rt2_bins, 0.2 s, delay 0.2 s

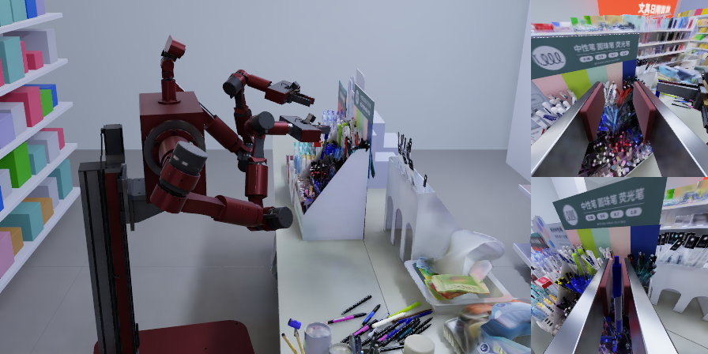R 570 90 412, 95 27 -15, 26 -96 -8, 9. L 553 244 478, 78 -57 -24, -59 -81 0, 30. Base. Camera -45 -1800 958, 20 92 -34, 98 -21 0

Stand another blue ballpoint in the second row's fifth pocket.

0 127 130 130 128 127 129 251 128 128 128 128 128 128 174 128 128 128
